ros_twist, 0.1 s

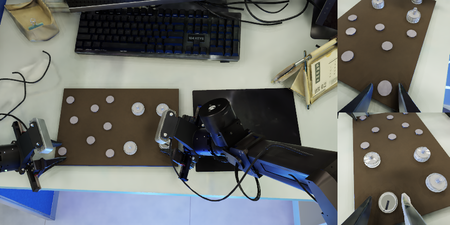R 294 25 37, 20 76 -62, 97 -25 0, 42. L 269 283 23, 34 -72 -61, -90 -43 1, 36. Camera 23 -9 861, 38 4 -92, 3 -100 -3

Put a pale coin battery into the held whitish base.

right_twist: {linear: {x: -0.002, y: 0.002, z: -0.018}, angular: {x: 0.00, y: 0.00, z: 0.00}}
right_gripper: {position: 0.042}
left_twist: {linear: {x: 0.000, y: 0.000, z: 0.000}, angular: {x: 0.00, y: 0.00, z: 0.00}}
left_gripper: {position: 0.035}
